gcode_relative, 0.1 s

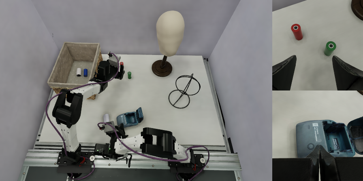R 183 61 57, 98 -3 -20, 6 -89 44, 0. L 535 91 128, 84 -43 -33, -45 -89 2, 63. Camera -134 -28 991, 51 1 -86, 2 -100 0

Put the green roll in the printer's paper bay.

T2 G91 G1 X-0.3 Y-4.6 Z-4.9 A-0.1 B-0.8 C-0.7 S63.8
